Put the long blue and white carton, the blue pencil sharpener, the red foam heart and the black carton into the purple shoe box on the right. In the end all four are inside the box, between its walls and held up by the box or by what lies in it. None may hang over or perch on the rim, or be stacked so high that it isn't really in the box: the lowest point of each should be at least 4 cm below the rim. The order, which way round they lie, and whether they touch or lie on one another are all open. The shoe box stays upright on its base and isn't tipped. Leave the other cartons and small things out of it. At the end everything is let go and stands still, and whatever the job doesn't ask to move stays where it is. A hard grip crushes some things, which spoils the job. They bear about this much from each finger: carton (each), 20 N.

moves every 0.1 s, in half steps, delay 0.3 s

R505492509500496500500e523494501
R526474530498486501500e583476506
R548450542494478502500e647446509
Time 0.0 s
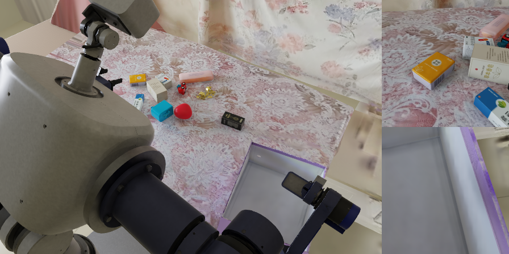C550 R589713358533584543577502437082e539712275 L423706488562532572575501434082e323696369

R567430534490476501500e682414507
R579420511485482498500e677390498
R577424491483490499500e644390491
R552448486489496499500e586424493
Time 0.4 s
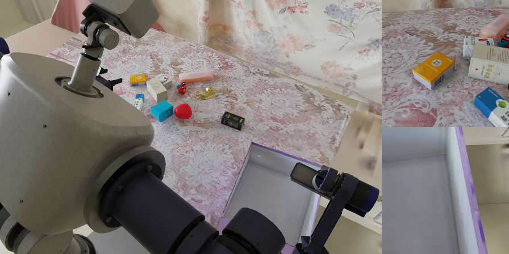C550 R594706364526586543585501447082e555706276 L423706488562532572575501434082e323696369

R525476494e534468496
R508492500
R504496501
R504498501
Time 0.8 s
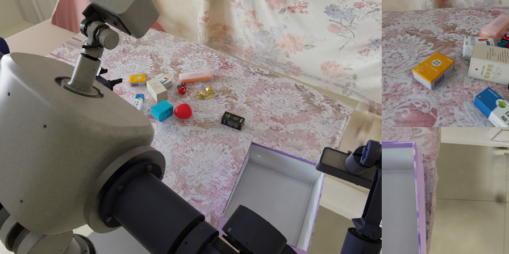C550 R606694363523590537588496453082e580688274 L423706488562532572575501434082e323696369

R504498501
R504496501
R504498499
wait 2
R495502512501498502500e500500508
R482508537502490508500e497504524
R462516574506478513500e491508545
R439520609509468516500e488508562
R413520640512458519500e483504582
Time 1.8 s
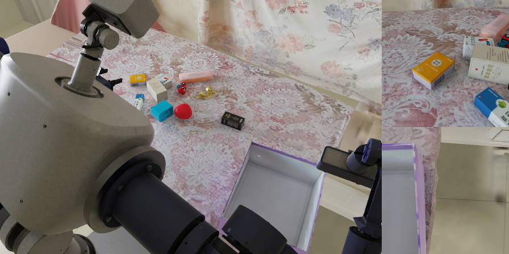C550 R606694365521590537589498455082e581688276 L423706488562532572575501434082e323696369

R388518660515450521500e480500598
R362514672516446518500e475492610
R340510673515444514500e473480617
R318504669514440510500e469468625
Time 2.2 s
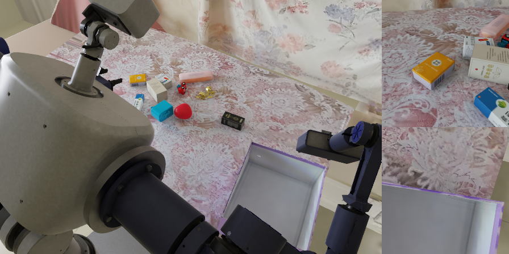C550 R588699395494588547598514486082e577688294 L423706488562532572575501434082e323696369

R307502653514440504500e467458623
R305504635512442498500e463450618
R318508608510446493500e462444608
R331512590511450488500e461438598
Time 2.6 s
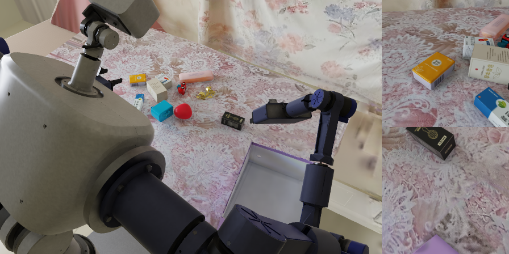C550 R556702426469582548595520525082e572684315 L423706488562532572575501434082e323696369

R356518569510458484500e463440585
R385520554507466483500e463444572
R416518538507472483500e469452556
R443514526506480486500e476462539
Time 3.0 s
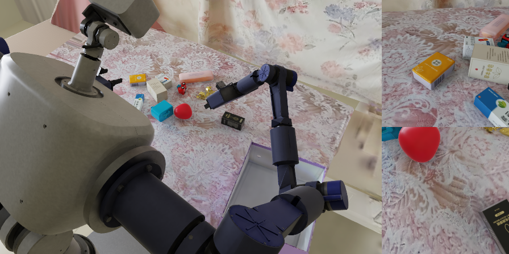C550 R515705450457581539576509564082e563671339 L423706488562532572575501434082e323696369

R469508516502488493500e486478523
R487502506e492492509
hold
hold
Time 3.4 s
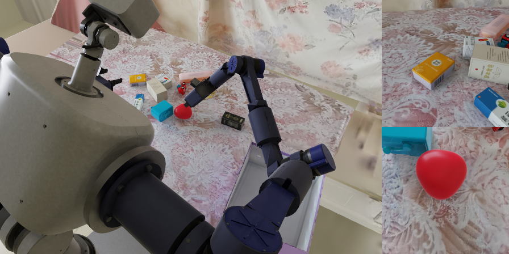C550 R502708456459584536566500575082e558664348 L423706488562532572575501434082e323696369

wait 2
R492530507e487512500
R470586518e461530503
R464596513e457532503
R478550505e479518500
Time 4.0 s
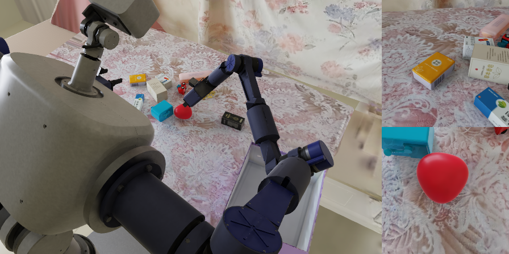C550 R501709457459584535565500576082e557663349 L423706488562532572575501434082e323696369

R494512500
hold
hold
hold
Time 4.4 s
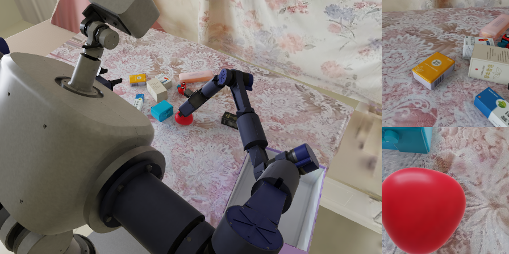C550 R496723458458584535565501576082e551667350 L423706488562532572575501434082e323696369

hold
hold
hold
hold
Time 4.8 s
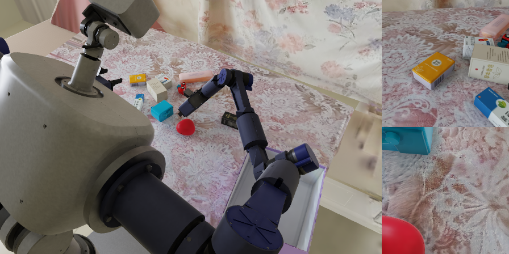C550 R496723458458584535565501576082e551667350 L423706488562532572575501434082e323696369

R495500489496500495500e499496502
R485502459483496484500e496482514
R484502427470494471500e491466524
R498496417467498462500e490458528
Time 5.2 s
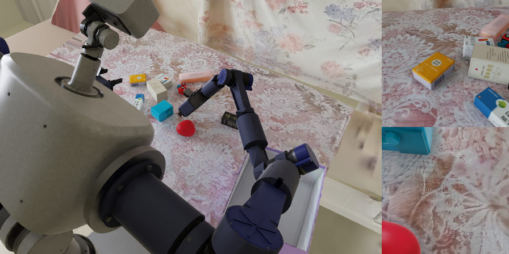C550 R496723458459584534565501576082e551667350 L423706488562532572575501434082e323696369

R513492425474502462500e491460524
R514492452485502473500e495474516
R507496483495500489500e496488507
hold
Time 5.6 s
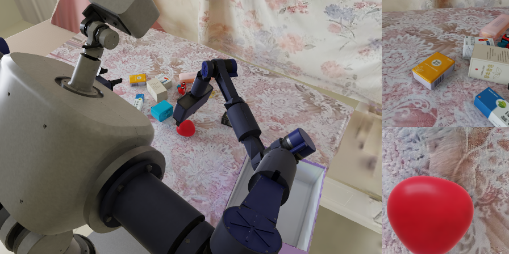C550 R495723442481597514565502576082e549661354 L423706488562532572575501434082e323696369

hold
hold
hold
R497526503e492508500
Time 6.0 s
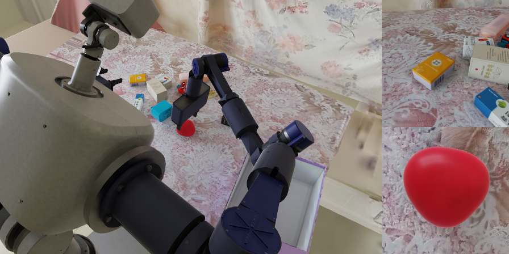C550 R496722440486598511565500576082e548659356 L423706488562532572575501434082e323696369

R492574509e476526497
R492584507e472528496
R494544500e485516498
R498508499
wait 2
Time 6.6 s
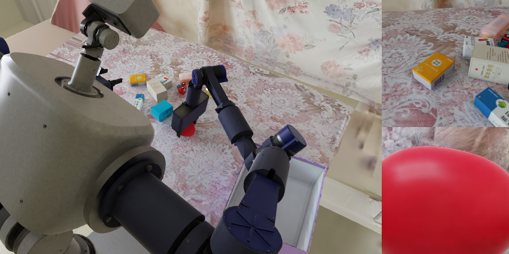C550 R495734441486598511566501576082e545662355 L423706488562532572575501434082e323696369

hold
R500500500500500500495
R500500500500500500495
R500500500500500500491
R500500500500500500491
R500500500500500500491
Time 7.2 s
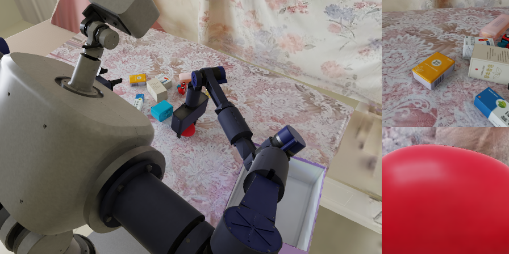C550 R495735440487598511565500576078e545663355 L423706488562532572575501434082e323696369

R500500500500500500491
R500500500499500498491
R500500500500500500491
R498500501500500500491
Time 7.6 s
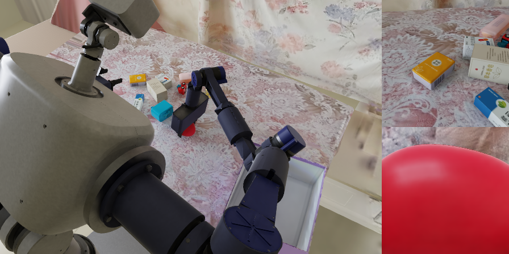C550 R495735440487598511565500576066e545663355 L423706488562532572575501434082e323696369

R500502500500500500491
R500500500500500500491
R502500499500500500495
R500500500500500500495
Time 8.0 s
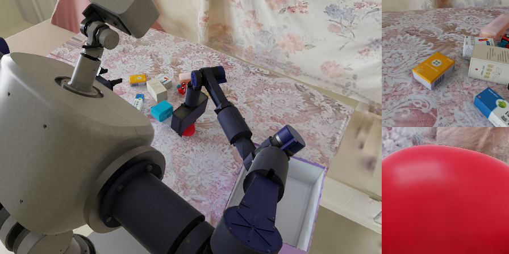C550 R494735441487598511565500576060e545663355 L423706488562532572575501434082e323696369

R500500500500500500495
R500500500500500500506
hold
hold
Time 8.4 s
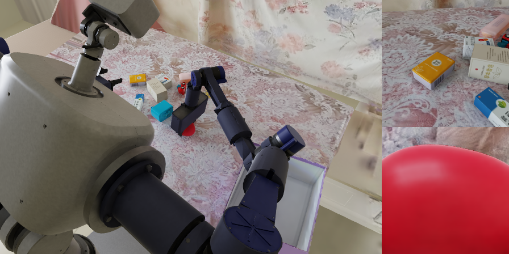C550 R494735441487598511565500576060e545663355 L423706488562532572575501434082e323696369

R504480499e508494500
R515430489499500502500e529484498
R532376474e552470492
R545352461e563462487
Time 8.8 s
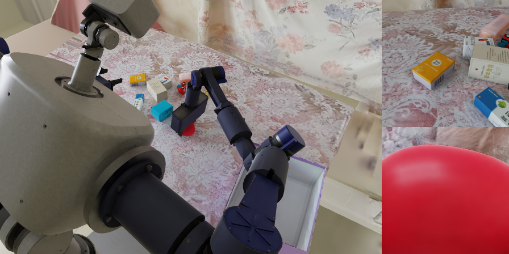C550 R495734441487599511565500576060e546662355 L423706488562532572575501434082e323696369

R545364457501500498500e559464486
R532410467e539476490
R515464487e515490495
R506494498
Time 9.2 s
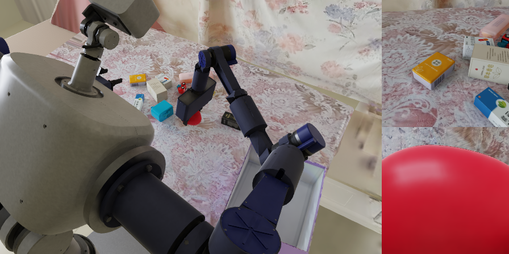C550 R502706433487599511565501576060e555656354 L423706488562532572575501434082e323696369

hold
hold
hold
R511500495e508504493
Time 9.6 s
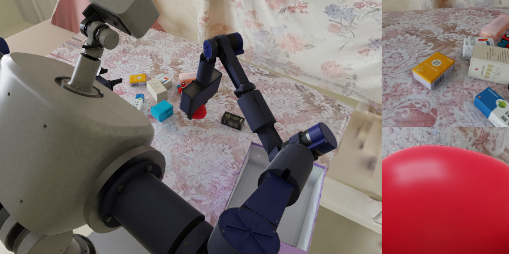C550 R504701432487598511565500576060e559654352 L423706488562532572575501434082e323696369

R539496478499496504500e532512474
R578494453500492508500e561522448
R612492430500490508500e582530420
R634488406500488506500e592530398
R647484386502486506500e597524378
R647482371502484501500e591516366
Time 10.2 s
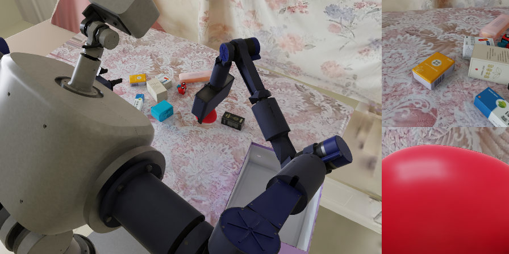C550 R516700424483598511561502579060e568657344 L423706488562532572575501434082e323696369

R639480361501484496500e581508360
R620480361500484494500e566498367
R597484374500486492500e549492380
R570486401500488492500e534490408
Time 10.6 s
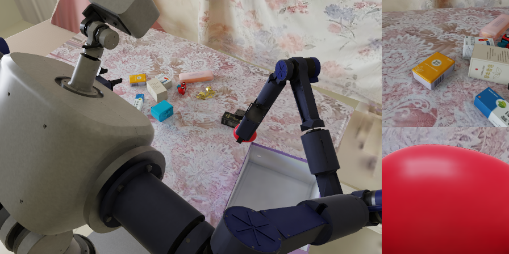C550 R545696399479597509551503586060e586662319 L423706488562532572575501434082e323696369

R540492440500492494500e519492446
R516498476e506496479
R503500495
hold
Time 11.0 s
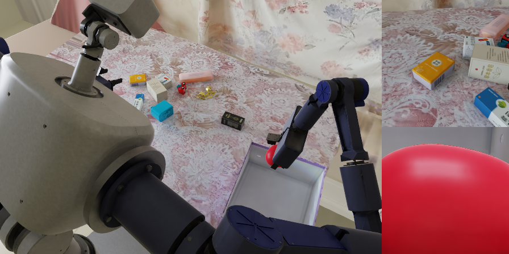C550 R563693376484598507542500591060e596660298 L423706488562532572575501434082e323696369

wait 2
R506524500e497510490
R523584493501502504500e490534455
R542648474e482554415
R553682448e477556396
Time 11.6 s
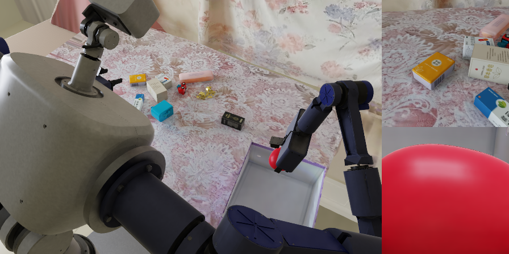C550 R564693374484598507540500591060e597661293 L423706488562532572575501434082e323696369

R549672435497502497500e476544401
R534618446e482524434
R513548473e492508473
R502508493
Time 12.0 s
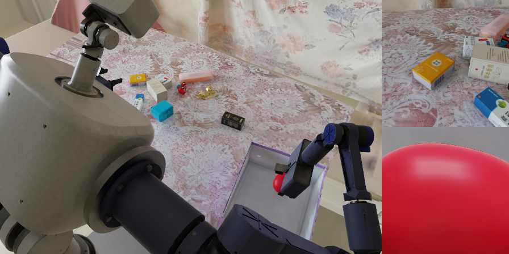C550 R573723368483598508541499591060e593670279 L423706488562532572575501434082e323696369

hold
hold
hold
R500500500500498500522
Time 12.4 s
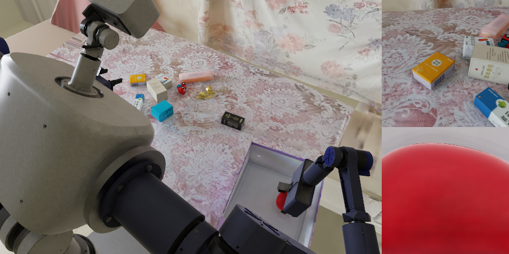C550 R576734363484598507541500591060e591673271 L423706488562532572575501434082e323696369

R500500500498498501522
R500500500500500500512
hold
hold
hold
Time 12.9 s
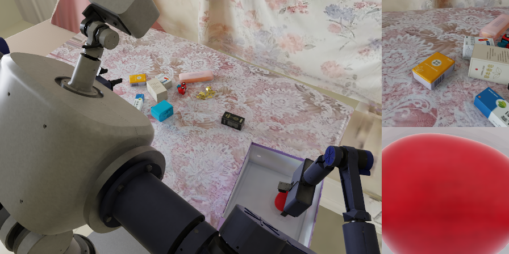C550 R576734363484598507541500591081e591673272 L423706488562532572575501434082e323696369

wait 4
R493478504e503496510
R473422508499500498500e512484526
R453368504498498494500e523468541
R449350491497496490500e525458547
R460372479498496488500e522460539
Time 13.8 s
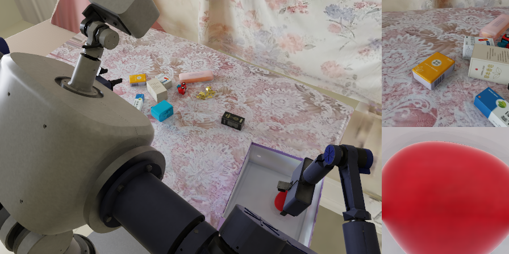C550 R574730363484599506541501591081e592671273 L423706488562532572575501434082e323696369

R477416480499496490500e514472525
R493466492e505488509
R498494501
R498500501
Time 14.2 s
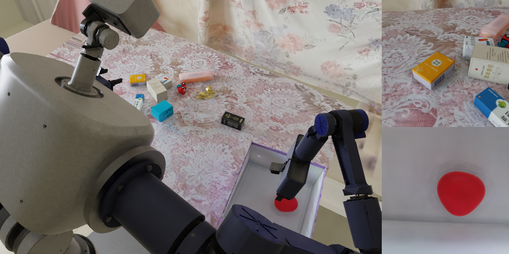C550 R565703360491599504539500592081e596665281 L423706488562532572575501434082e323696369

hold
hold
hold
R491500513503502503500e500502506
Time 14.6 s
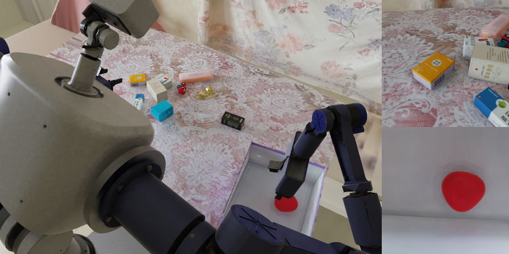C550 R564700360492600504539499592081e597664283 L423706488562532572575501434082e323696369

R469504549507504510500e494504529
R438508597510508520500e488508564
R404508636513510528500e479506596
R374504662512512532500e469500618
R350502680511514534500e459490638
R332502683509514531500e449476647
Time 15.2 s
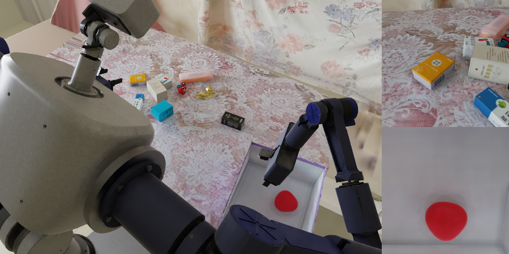C550 R555701375482598511544498590081e595664292 L423706488562532572575501434082e323696369

R324502675508516525500e437462649
R325504665506516519500e425450644
R336510649505516511500e418442634
R359512627507516504500e416438614
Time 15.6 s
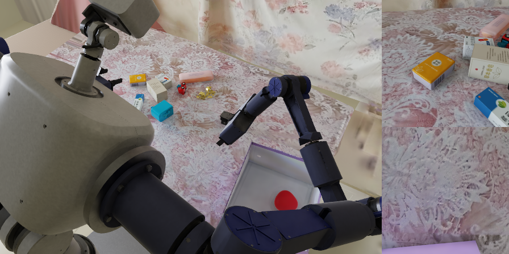C550 R523702412461590522555503584081e585661320 L423706488562532572575501434082e323696369

R381508610509514501500e420438594
R408506589510512497500e429444574
R436504566509510495500e442458551
R464500538506506498500e467476529
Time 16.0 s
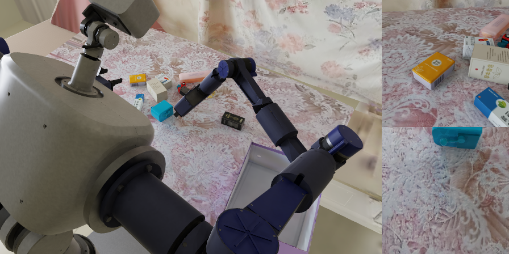C550 R490705443458585531565504576081e569650346 L423706488562532572575501434082e323696369

R486498515e486490510
hold
hold
hold
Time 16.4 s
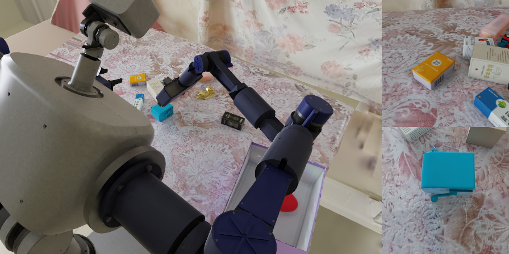C550 R479705454461584538570500572081e559642356 L423706488562532572575501434082e323696369

hold
R491536511e482520503
R473602527500502500500e449554511
R467616523e440560510
R479560506e470532503
R491514499
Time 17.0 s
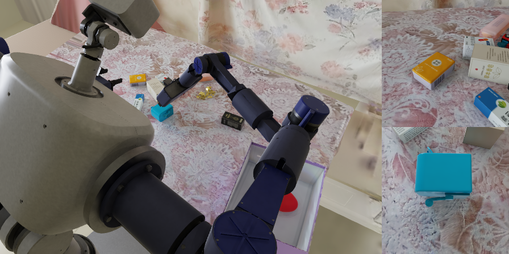C550 R478711457461584539570500571081e557644357 L423706488562532572575501434082e323696369

hold
hold
hold
R497508505500502500500
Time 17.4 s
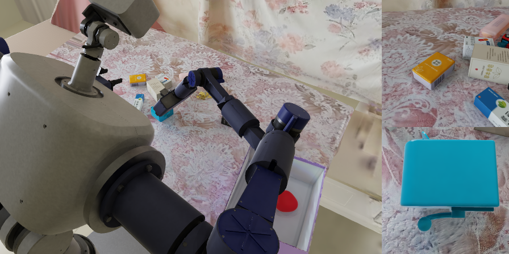C550 R474723459462584538571500571081e550651358 L423706488562532572575501434082e323696369

R494516508
R492518509
R492516507
R492514507
R494512506
R495510504
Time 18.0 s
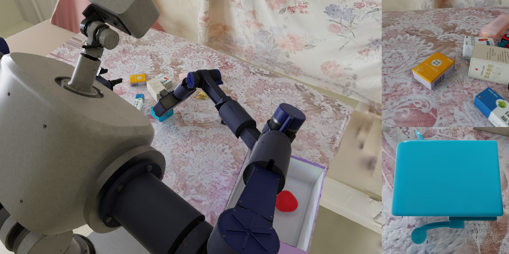C550 R473725460462584539571500570081e548652359 L423706488562532572575501434082e323696369

R495508504
R495510504
R495510504
R497508503
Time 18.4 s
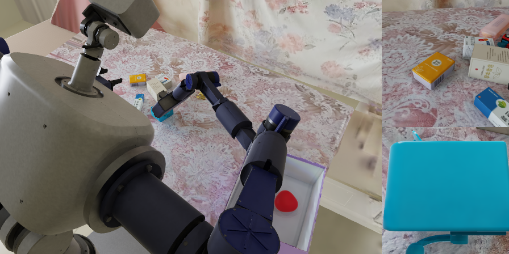C550 R472728461462584539571500570081e545653359 L423706488562532572575501434082e323696369

R497506503
R497506503
R497506503
R497506503
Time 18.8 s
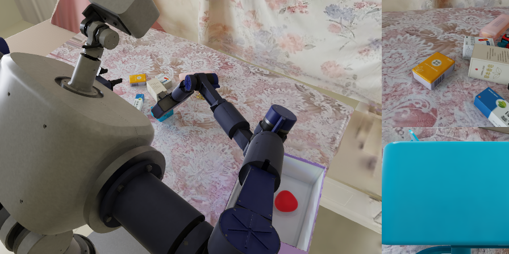C550 R472730462462584539571500570081e543654360 L423706488562532572575501434082e323696369

R497504503
R497504503
R499504502
R498504501
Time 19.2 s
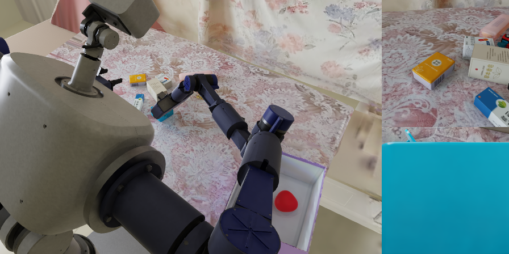C550 R471731463462584539571500570081e542655360 L423706488562532572575501434082e323696369

R498504501
R498504501
R497504503
R497504503
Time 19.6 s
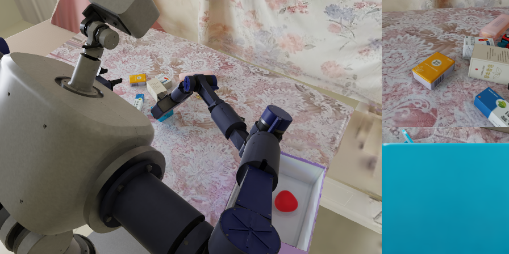C550 R471732463462584539571500570081e541655360 L423706488562532572575501434082e323696369

R498504501500502500500
R498504501
R499504502
hold
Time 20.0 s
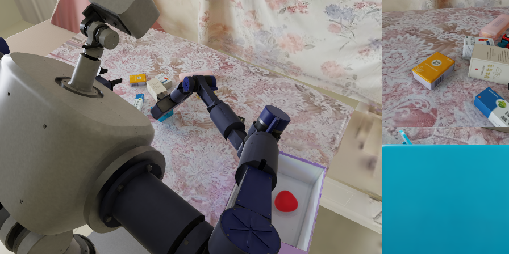C550 R470732464462584539571500570081e540655360 L423706488562532572575501434082e323696369

hold
hold
hold
hold
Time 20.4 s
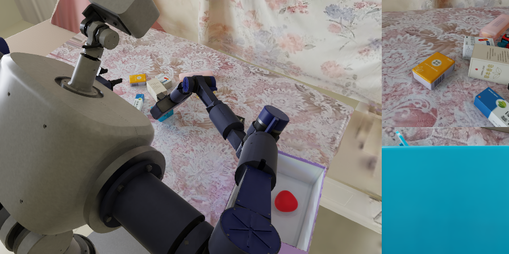C550 R470733464462584539572500570081e539655361 L423706488562532572575501434082e323696369

R500500500500500500495
R500500500500500500495
R500500500500500500491
R500500500500500500491
R500500500500500500491
R500500500500500500495
R500500500500500500495
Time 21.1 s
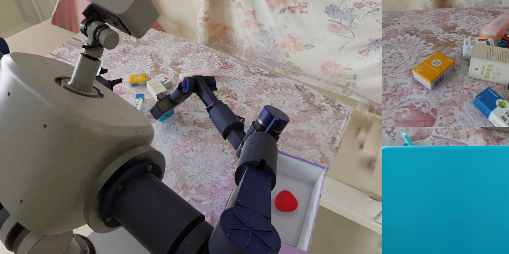C550 R470733464462584539572500570074e539655361 L423706488562532572575501434082e323696369

R500500500500500500495
R500500500500500500506
hold
hold
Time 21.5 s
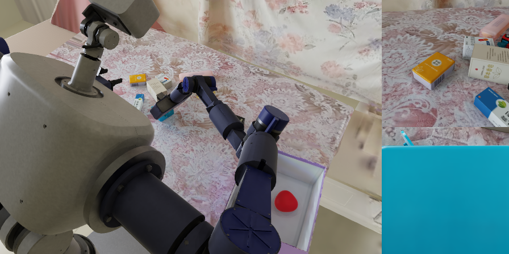C550 R470733464462584539572500570074e539655361 L423706488562532572575501434082e323696369

R503482497e510494499
R516434491499500502500e538480495
R531380480497500505500e570460489
R546342467e587444484
R554336456501500498500e589438477
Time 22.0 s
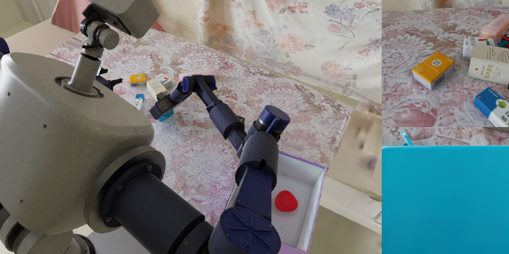C550 R470730463462584538572500570074e542654360 L423706488562532572575501434082e323696369

R547362456503500495500e573444478
R534408467e549462483
R515464487e520486492
R503494497
